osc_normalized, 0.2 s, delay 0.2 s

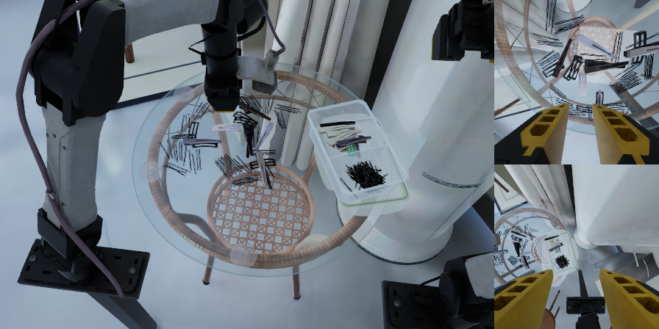R 275 -255 309, 46 -2 -89, 2 -100 3, 60. L 343 108 90, 3 -3 -100, -99 -12 -3, 31. Camera -199 1 695, 54 7 -84, 12 -99 0

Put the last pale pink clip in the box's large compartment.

[0.000, 0.000, 0.000, 0.000, 0.000, 0.000, -0.28, -0.001, 0.001, -0.034, 0.001, 0.001, -0.005, 0.35]
